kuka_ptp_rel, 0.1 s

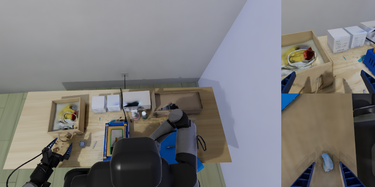R joints -82 -33 107 -131 127 -71 -44, 139 -52 26, 0 1 -100, -98 18 0, 38. L joints 29 14 54 -108 -69 -75 -14, 242 421 196, 91 -34 -25, -34 -94 3, 101. Camera 32 -46 1205, 45 -3 -89, -7 -100 -1

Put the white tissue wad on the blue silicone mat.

R: PTP_REL {A1 1.36, A2 -0.18, A3 -0.61, A4 0.45, A5 0.46, A6 -0.56, A7 -0.77}
R: GRIP(38.3)
